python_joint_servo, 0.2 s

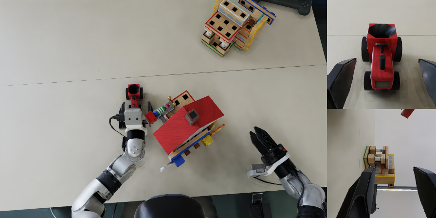R joints 18 -58 -12 14 -48 -50 -29, 255 -258 116, 86 51 -2, 2 1 100, 44. L joints -31 27 -47 6 -45 2 44, 391 73 35, 96 -4 -27, -4 -100 1, 73. Camera 69 12 950, 31 -2 -95, -8 -100 0
right.servo_j([0.310, -1.015, -0.217, 0.238, -0.836, -0.864, -0.504])
right.gripper.move(0.044)
left.servo_j([-0.546, 0.463, -0.815, 0.112, -0.793, 0.043, 0.760])
left.gripper.move(0.073)

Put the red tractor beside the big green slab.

left.servo_j([-0.589, 0.434, -0.799, 0.221, -0.792, 0.014, 0.712])
left.gripper.move(0.074)
